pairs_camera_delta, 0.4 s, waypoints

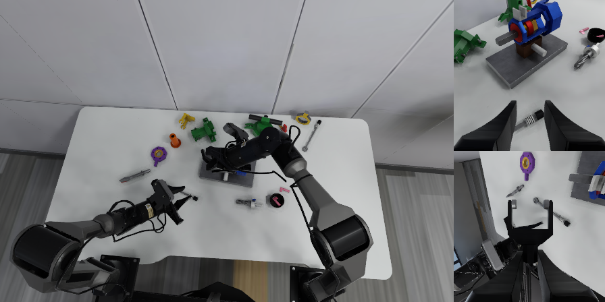R -42 48 776, -72 34 61, 69 34 64, 15. L -142 143 883, 68 -24 70, 58 75 -31, 33. Camera 958, -1 -38 -92

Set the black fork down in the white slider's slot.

R: position x=+4 y=-20 z=-9 rotation rx=-22.2 ry=+1.5 rz=+22.2 grip=-15 | L: position x=+0 y=+0 z=+0 grip=+1
